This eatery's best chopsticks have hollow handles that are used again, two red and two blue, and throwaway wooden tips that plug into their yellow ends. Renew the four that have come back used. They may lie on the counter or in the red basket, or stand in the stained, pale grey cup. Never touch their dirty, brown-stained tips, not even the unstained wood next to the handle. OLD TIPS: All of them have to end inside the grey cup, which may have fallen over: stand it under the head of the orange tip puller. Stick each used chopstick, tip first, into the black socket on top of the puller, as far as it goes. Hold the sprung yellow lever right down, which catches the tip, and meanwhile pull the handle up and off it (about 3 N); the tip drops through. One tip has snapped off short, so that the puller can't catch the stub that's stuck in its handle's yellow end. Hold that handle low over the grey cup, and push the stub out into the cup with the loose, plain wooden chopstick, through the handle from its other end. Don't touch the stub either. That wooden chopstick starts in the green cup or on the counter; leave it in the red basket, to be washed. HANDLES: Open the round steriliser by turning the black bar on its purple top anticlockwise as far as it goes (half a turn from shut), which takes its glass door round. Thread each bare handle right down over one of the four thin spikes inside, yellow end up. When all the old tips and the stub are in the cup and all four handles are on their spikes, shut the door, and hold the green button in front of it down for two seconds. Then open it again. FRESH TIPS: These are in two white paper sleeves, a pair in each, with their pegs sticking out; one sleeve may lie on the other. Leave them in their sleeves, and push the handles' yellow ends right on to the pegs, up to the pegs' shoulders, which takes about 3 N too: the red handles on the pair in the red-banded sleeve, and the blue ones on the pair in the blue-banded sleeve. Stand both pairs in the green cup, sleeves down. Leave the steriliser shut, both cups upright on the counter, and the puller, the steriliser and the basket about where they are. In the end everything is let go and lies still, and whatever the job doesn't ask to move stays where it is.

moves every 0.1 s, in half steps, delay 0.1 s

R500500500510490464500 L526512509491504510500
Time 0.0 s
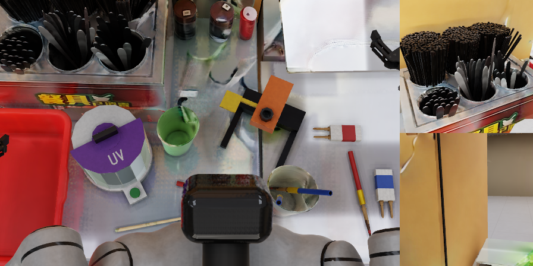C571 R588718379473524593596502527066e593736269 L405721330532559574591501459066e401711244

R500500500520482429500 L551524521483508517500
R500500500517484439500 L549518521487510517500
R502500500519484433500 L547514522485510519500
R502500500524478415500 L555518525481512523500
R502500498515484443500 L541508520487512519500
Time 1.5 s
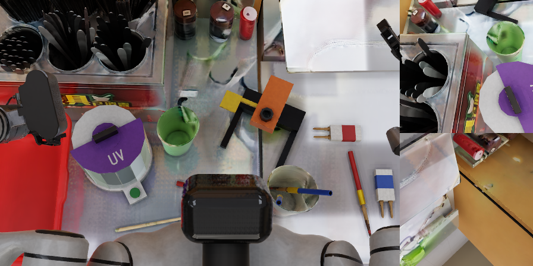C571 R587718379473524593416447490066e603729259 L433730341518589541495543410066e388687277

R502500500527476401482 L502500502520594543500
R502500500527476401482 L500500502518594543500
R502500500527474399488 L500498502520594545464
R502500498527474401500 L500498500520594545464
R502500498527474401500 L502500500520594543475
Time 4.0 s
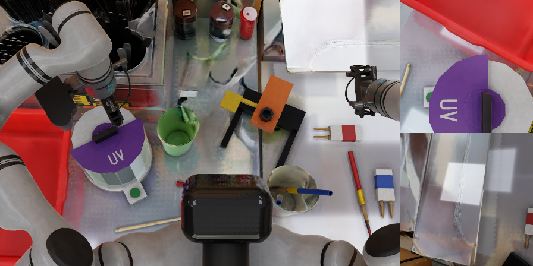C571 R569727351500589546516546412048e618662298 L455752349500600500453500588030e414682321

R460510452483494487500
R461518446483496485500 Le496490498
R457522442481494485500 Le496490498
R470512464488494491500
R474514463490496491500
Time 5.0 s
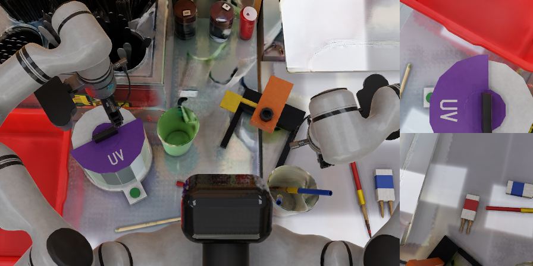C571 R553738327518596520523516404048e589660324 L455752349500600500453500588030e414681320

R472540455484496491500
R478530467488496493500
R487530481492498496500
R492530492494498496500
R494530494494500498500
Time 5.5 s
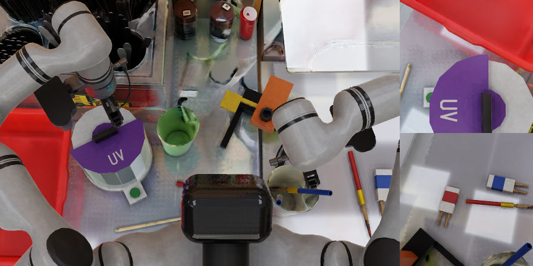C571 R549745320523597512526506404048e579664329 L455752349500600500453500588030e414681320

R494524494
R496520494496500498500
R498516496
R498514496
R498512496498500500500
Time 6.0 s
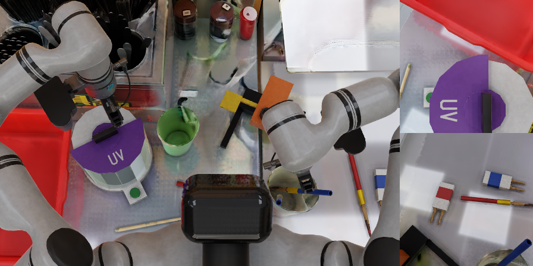C571 R549751318525597509526502403048e577669331 L455752349500600500453500588030e414681320

R498512496
R498512498496500498500
R498510498
R500506500
hold
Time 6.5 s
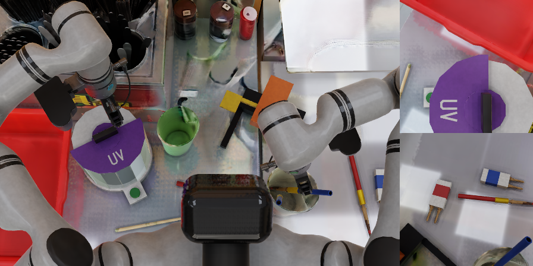C571 R548753318525596507526500403048e576671331 L455752349500600500453500588030e414681320

hold
hold
R503516484
R506530468500504500500
R506540458
R506542462500502502500
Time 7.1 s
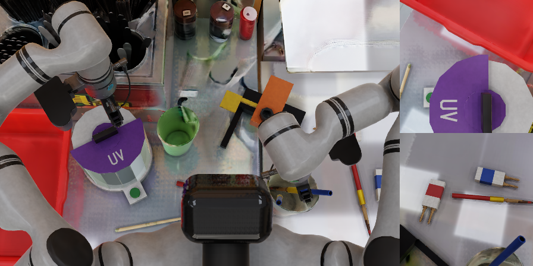C571 R549757314526596507524501403048e575674332 L455752349500600500453500588030e413681320

R506544466498504502500 L493510490
R506546468498504500500 L483520479
R503542478 L477528475
R501538484 L477528479
R500536492 L483532483
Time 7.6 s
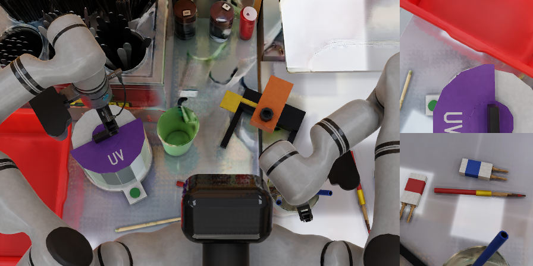C571 R551769307526596506521501402048e573684332 L451756345500600499453501588030e410683317

R500536494 L485536487500500500500
R498530496 L492532492
R498526498 L498524496
R498526498 L502520498
R498526498 L502522498
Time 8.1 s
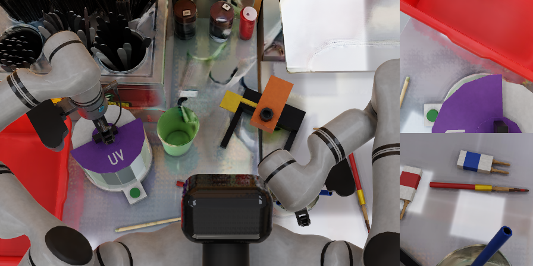C571 R551775307526596506521500402048e573689331 L449763343500600500453500588030e407687315

R498516498 L500514498
R498504498 L500506498
R498500498500500500460 L500502500500500500470
R498500500500500500460 L500500500502500500470
R500500500500500500464 L502500500500500500481
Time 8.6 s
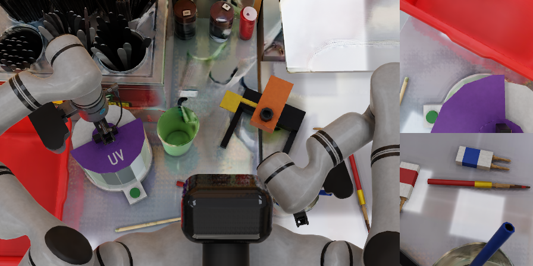C571 R551778306526596506521500402016e573691331 L449765343500600500454500589012e407688314

R500500500500500500483 L500500500500500500489
R500500500500500500495 L500500500500500500489
R500500500500500500494 L502500500500500500489
R500500500500500500495
R498470502500504500495 L500500500500460500490
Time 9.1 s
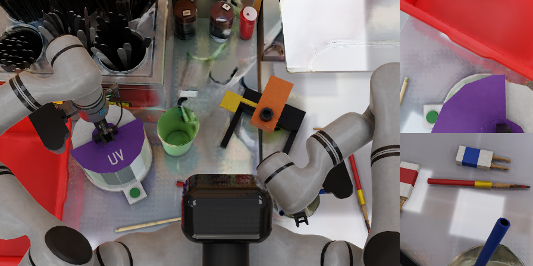C571 R551778306526596506521500402006e573690331 L449765343500600500453500588012e407688314

R498440502500508500495 L500500500500420500490
R500444508 L502500500500436500490
R485464519500514500495 L502500500500430500490
R464472530498526502495 L502500500500404500490
R452492542500534502495 L502502498500396500490
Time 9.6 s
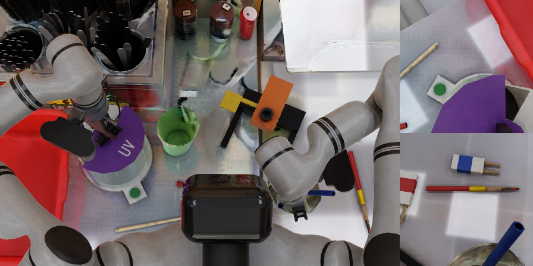C571 R548768308526597502512499401006e572685332 L449765343500600500409500542012e408689315

R450514541502534500495 L502502498500396500490e506528498
R465516524502520500495 L502502498500440500490e504524498
R465518522500518500495 L502502498500440498490
R456522534500528500495 L502502498500408498490
R465516526502520502495 L504502498500440500490
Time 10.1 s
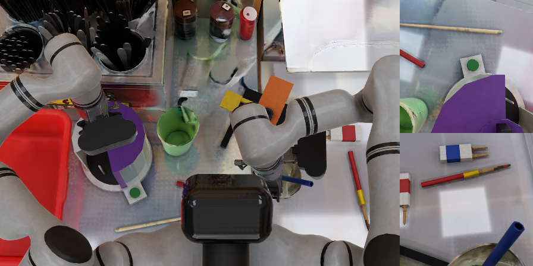C571 R538771317525597496486499401006e568687332 L449765343500600500407500464012e408693314

R467514526502520500495 L504502498500440500490
R456516538500528498495 L504502498500408498490
R467510528500518500495 L504502498500442498490
R469504524500516500495 L506502500500448498490
R464502532500520498495 L506500500500430498490
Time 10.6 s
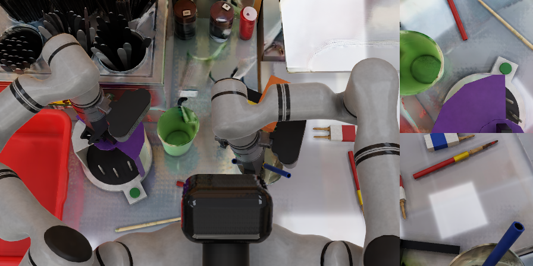C571 R529775325524597491466500406006e561689332 L449765343499600500450500413012e409696314

R460502534500520500495 L506502500500436498490
R481502525500508500495 L502502502500422500490
R499504522 L502502502500400500490
R503502514 L502502502502440500490
R505502512 L502502504502462500490e494492498
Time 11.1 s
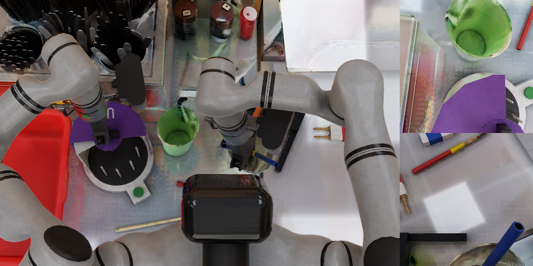C571 R525776331524596489459500409006e557689331 L449765342500600499516499401012e409698314

R507504514 L502502504502456500490e494490500
R507504516 L502500504502458500490
R505502512 L502500504502476500490
R504504508 L502502506502484498490
R503506510 L500502506502484498490
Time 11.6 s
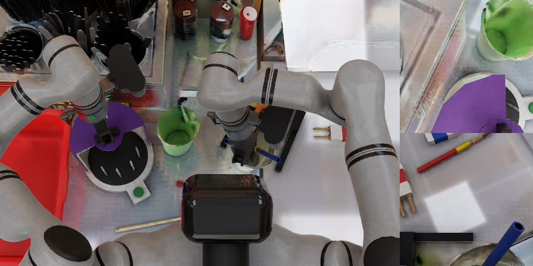C571 R526776334524596489459500409006e557689331 L449765342500600499543499410012e409697314

R503506510 L502500506502482500490
R504506508 L502502504502482500490e496490502
R504506506 L502502504502484500490e496488500
R502504504 L500500506502492500490
R502502504
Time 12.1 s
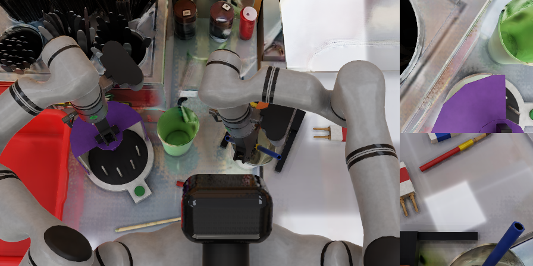C571 R527778335524596489459500409006e557690331 L450765343500600500554500416012e408696313

R502502504500502500517
R502500504500502500517
R502500504502500500513
R502500504
R502500504
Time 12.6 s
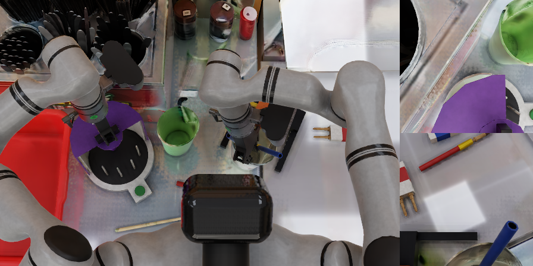C571 R527778335524597489459500409021e558690331 L450765343500600500554500416012e408696313

hold
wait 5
R502470500502500502500 L500500502500498500519
R500440496506500504500 L500500502500498500519
R500430496506500506500 L500500502500500500516
R510434495511498517500 L504458498502502494500
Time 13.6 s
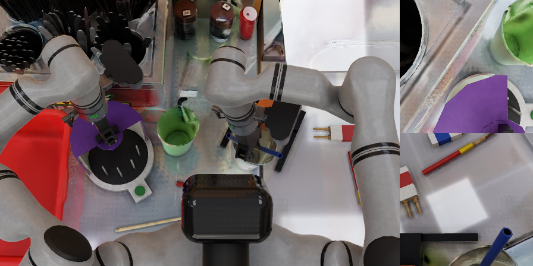C571 R527771335522597492458501409021e563687332 L449765343500600500555500416028e408695313

R524436493519498527500 L506414496505502490500
R544446496518500531500 L529440487509502480500
R554456503518504533500 L551486475511504473500
R556474507517508527500 L556526465507502472470e469540450
R552486509513510523500 L554542469507502476470e478550451
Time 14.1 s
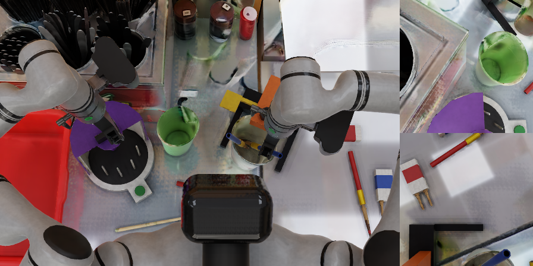C571 R536757335495600509457506410021e591682326 L459756340518598508552497415019e403696307

R542490510511508523500 L549546473507502478481
R541496512511508521500 L551546473505502478500
R543500514511510521500 L553548473507500478500
R541502514509510520500 L553546475507500478500
R539504514509512520500 L555544475507502478500
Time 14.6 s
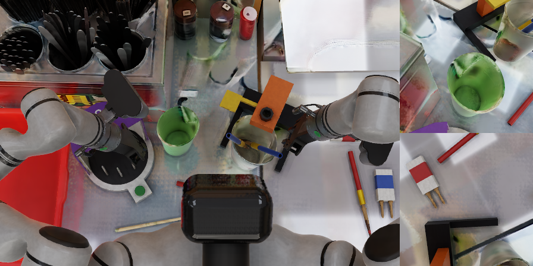C571 R545756339479596519451506413021e612684310 L470766335534593514550495414000e401708296

R535506512509512522500 L557544475507500478500
R536508510509512520500 L557542475507500478500
R534510506509514520500 L559538477507498478500
R528510503509514520500 L563536479509498478500
R524510501507514520500 L563534479509498478500
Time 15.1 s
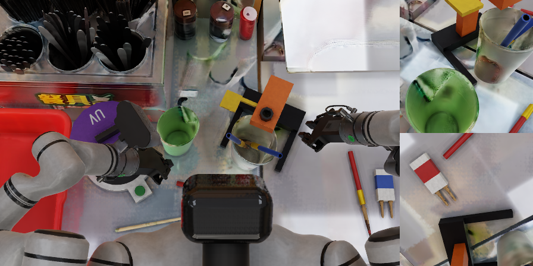C571 R553757342464588531442505419021e625690286 L484777329550584521548493412000e405722278

R518510499509512522500 L563530481509498480500
R514508495511514523500 L563530483509496480500
R514508493509516522500 L565528485509496480500e552534427
R509506490511514523500 L563530487509496482500e556530431
R507506488511514523500 L569528490511494485500
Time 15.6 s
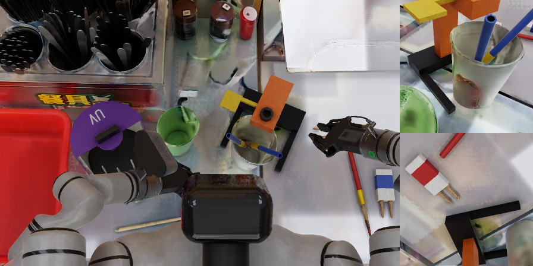C571 R559759342453576545433502426021e624698259 L501786325563572529547495412000e416732260

R503506484511514523500 L565526491511494485500
R501502484511514523500 L560532503511496485500
R499500480513516523500 L553542515511494487500
R497500480513516521500 L551540517511494487500
R493500472515518525500 L543542526509496490500
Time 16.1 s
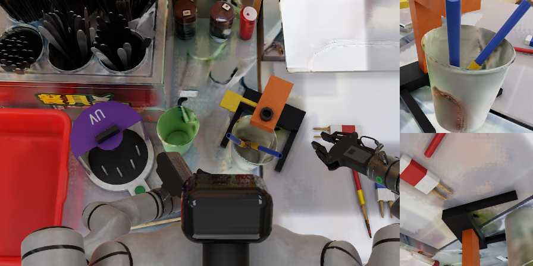C571 R559760337447562558426500433021e611705237 L516797325570561538549499413000e425736253

R488498463521518529500 L534546536506496494500
R484498455520522533500 L530522536504498496500
R480494453522522533500 L525500527e506508536
R476492457524520531500 L519492525e502506532
R478490465525518529500 L513498519
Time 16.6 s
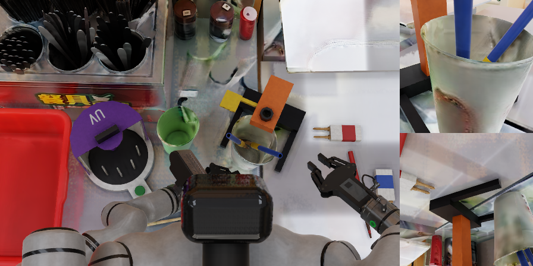C571 R556761327445540573419497441021e587712219 L521803332570558541551500414000e428738260

R485490481517512521500 L509498511
R482490493519512519500 L509498512
R476490497525512519500 L511500513
R482492499517510517500 L509496512
R489490511511506511500e496510508 L508496506e495500516
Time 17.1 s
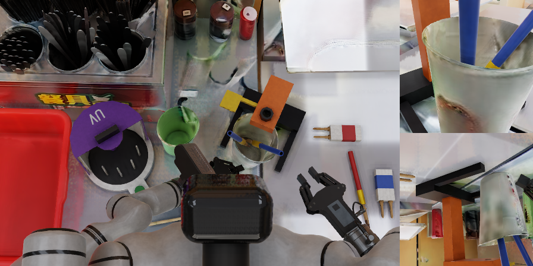C571 R550761321448516584415492448021e568718218 L524803335571558541550500413000e429739264

R491492518510504505500e510506507 L506498506e491498518
R491496518508502504500 L504500506
R495496516508502504500 L502500506
R493494514508502504500 L502500504
R491492514506502504500e512504505 L504498504
